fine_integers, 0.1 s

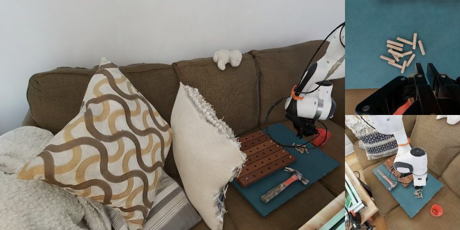R 461 -296 121, 1 -17 -99, 100 4 1, 13. Camera 1 733 880, 70 -37 -60, -43 -90 5
46093,-29626,12142,20837,21688,-1739,1299

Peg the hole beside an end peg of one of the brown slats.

45352,-29503,13323,21211,21318,-1877,1331
